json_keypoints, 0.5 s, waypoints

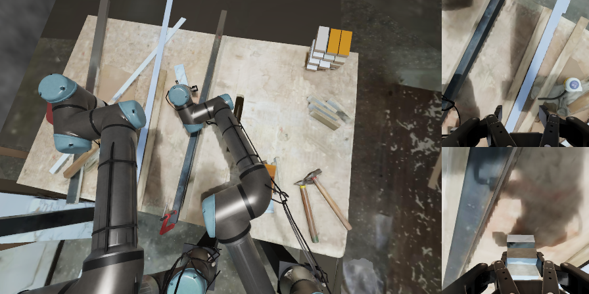R 807 418 44, 51 23 -83, -42 91 -1, 51. L 524 566 230, 3 1 -100, -42 91 0, 66. Camera 330 97 935, 22 10 -97, 14 -99 -7
{"right": {"points": [745.7, 390.0, 143.0, 822.0, 385.5, 43.9, 791.8, 449.9, 43.2]}, "left": {"points": [520.9, 564.2, 350.2, 505.8, 604.5, 230.1, 542.3, 526.6, 230.3]}}

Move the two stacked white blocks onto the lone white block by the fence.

{"right": {"points": [745.6, 391.2, 135.2, 813.3, 404.8, 35.7, 799.7, 433.5, 35.5]}, "left": {"points": [521.3, 564.3, 350.2, 506.1, 604.3, 230.3, 542.4, 526.9, 230.3]}}
